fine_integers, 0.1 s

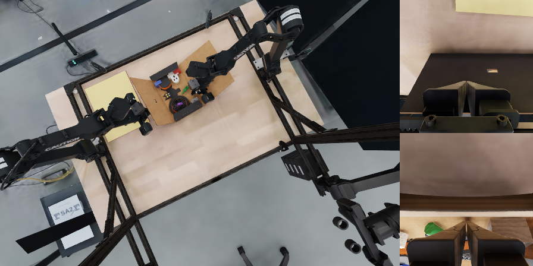R 67 -83 14, -4 57 -82, -100 -8 0, 0. L 48 134 95, 6 -72 -69, 100 9 0, 0. Camera -201 4 871, 8 -3 -100, -43 -90 -1
6731,-8267,1396,-19578,17998,6138,0,4825,13399,9543,16600,18149,-7084,0

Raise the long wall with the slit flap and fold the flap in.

6664,-8441,1107,-19667,18125,6024,0,4948,12134,9831,16256,17784,-7473,0
